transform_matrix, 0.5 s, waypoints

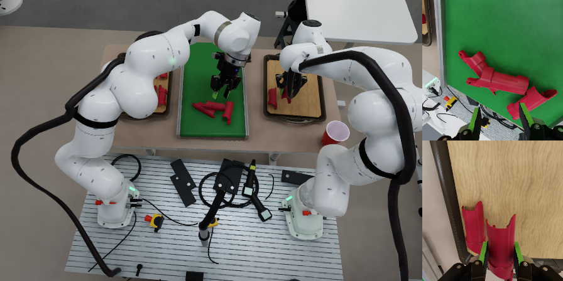R 458 -334 80, -18 2 -98, -5 -100 -1, 39. L 389 -30 129, -42 25 -87, 38 -82 -42, 57. Camera -274 3 1085, 42 0 -91, 4 -100 1
right matrix: 0.982 -0.048 -0.181 0.458 -0.045 -0.999 0.017 -0.334 -0.182 -0.009 -0.983 0.080; gripper: 0.039
left matrix: 0.824 0.384 -0.417 0.389 0.511 -0.821 0.254 -0.030 -0.245 -0.422 -0.873 0.129; gripper: 0.057

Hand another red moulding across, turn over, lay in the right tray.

right matrix: 0.983 -0.053 -0.178 0.458 -0.053 -0.999 0.005 -0.336 -0.178 0.004 -0.984 0.073; gripper: 0.000
left matrix: 0.811 0.419 -0.408 0.391 0.542 -0.800 0.258 -0.026 -0.218 -0.430 -0.876 0.130
